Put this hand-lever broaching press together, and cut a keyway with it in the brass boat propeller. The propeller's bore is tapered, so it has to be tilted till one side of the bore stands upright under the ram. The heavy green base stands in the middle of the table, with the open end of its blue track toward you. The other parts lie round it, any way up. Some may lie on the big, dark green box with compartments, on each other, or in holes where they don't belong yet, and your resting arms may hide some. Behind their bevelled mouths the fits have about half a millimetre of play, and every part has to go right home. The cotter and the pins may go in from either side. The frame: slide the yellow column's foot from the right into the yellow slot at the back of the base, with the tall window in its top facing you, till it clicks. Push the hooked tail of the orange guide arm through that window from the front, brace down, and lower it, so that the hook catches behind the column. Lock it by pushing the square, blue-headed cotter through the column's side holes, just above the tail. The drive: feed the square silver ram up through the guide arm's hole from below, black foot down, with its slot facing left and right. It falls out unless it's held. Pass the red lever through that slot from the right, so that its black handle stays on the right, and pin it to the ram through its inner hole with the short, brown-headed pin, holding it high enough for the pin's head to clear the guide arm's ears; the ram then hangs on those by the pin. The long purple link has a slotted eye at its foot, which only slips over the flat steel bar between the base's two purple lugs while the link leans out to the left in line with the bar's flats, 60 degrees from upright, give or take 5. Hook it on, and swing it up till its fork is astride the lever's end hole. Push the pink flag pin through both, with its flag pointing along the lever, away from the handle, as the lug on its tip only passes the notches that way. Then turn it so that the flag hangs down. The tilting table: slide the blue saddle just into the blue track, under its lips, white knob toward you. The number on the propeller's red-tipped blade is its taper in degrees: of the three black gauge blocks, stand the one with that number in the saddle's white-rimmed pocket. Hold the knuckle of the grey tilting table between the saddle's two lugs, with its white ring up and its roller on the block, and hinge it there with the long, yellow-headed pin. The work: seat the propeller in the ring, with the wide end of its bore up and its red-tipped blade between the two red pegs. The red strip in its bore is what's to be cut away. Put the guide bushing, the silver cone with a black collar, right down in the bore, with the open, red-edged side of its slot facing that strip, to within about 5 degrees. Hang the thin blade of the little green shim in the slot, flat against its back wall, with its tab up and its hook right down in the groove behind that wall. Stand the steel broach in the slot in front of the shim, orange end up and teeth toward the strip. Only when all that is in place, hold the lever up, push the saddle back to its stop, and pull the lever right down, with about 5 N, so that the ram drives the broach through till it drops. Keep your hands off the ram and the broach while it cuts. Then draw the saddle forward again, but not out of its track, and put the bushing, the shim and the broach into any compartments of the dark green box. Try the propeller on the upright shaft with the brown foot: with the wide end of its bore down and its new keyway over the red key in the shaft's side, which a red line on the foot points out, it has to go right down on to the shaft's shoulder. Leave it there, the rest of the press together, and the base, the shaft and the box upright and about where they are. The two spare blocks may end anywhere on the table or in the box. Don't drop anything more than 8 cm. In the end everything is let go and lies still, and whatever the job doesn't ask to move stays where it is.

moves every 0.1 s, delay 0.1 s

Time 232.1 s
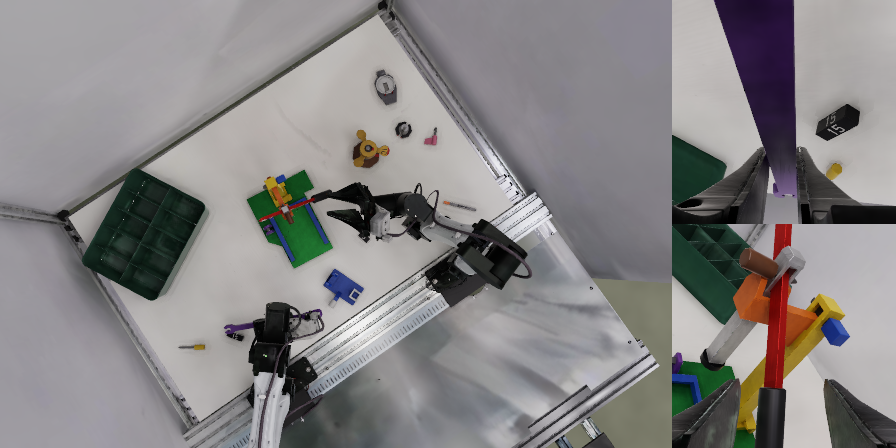C585 R495798283403484483495443582049 L448833206488597522525524406014

L503483518517477484490
L503482519518477484490
L502481519518477484490
L502480520519478484490
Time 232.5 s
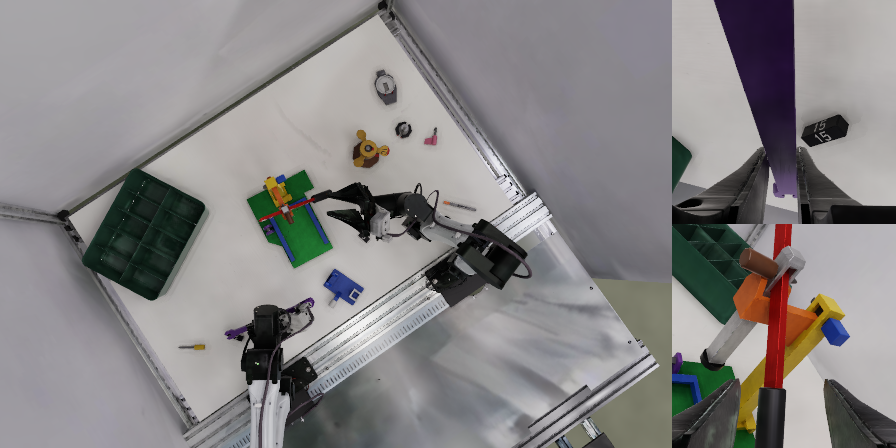C585 R495798283403484483495443582049 L447831207492595531548531418014

L501478521519478484490
L501477522520478484490
L501475522520479484490
L500473522521479484490
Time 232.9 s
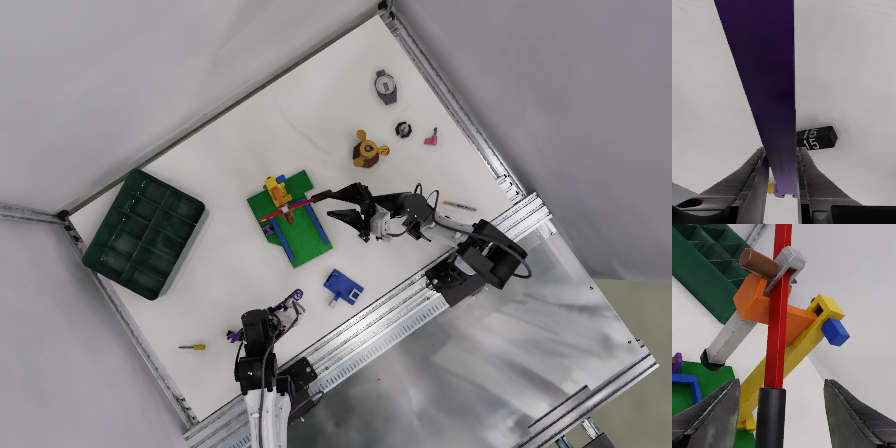C585 R495798283403484483495443582049 L447828208494591541568534435014

L500472522521479484490
L499470522522480484490
L499469523522480484490
L498467523522481484490
